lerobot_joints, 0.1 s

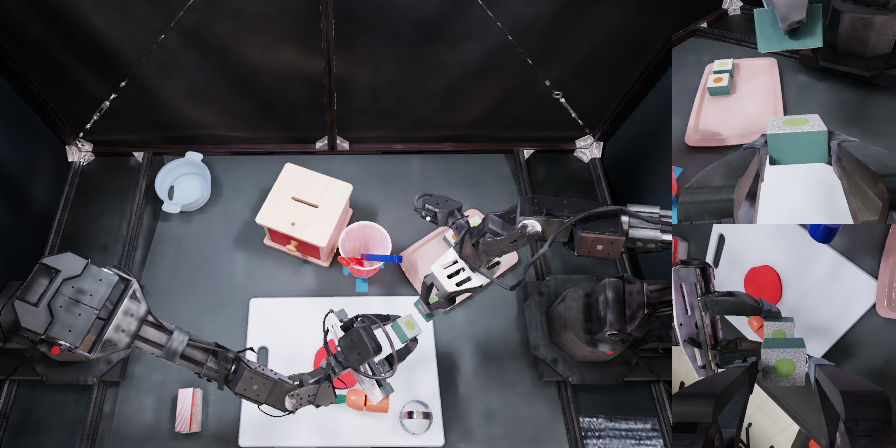R joints -13 -26 37 22 58 37, -3 -167 205, -25 42 -87, 47 -73 -49, 36. L joints -18 31 8 105 49 -128, -31 -124 136, 48 -83 -26, -87 -50 -1, 36. Camera -230 -25 937, 45 2 -89, 0 -100 -2
{"right_j1.pos": -12.8, "right_j2.pos": -26.1, "right_j3.pos": 36.9, "right_j4.pos": 22.1, "right_j5.pos": 58.0, "right_j6.pos": 37.2, "right_grip.pos": 61, "left_j1.pos": -18.3, "left_j2.pos": 31.1, "left_j3.pos": 8.0, "left_j4.pos": 104.7, "left_j5.pos": 48.6, "left_j6.pos": -128.0, "left_grip.pos": 61}

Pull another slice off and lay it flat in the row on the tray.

{"right_j1.pos": -19.3, "right_j2.pos": -26.5, "right_j3.pos": 36.3, "right_j4.pos": 22.4, "right_j5.pos": 63.9, "right_j6.pos": 22.1, "right_grip.pos": 0, "left_j1.pos": -18.3, "left_j2.pos": 31.1, "left_j3.pos": 8.0, "left_j4.pos": 104.7, "left_j5.pos": 48.6, "left_j6.pos": -128.0, "left_grip.pos": 0}
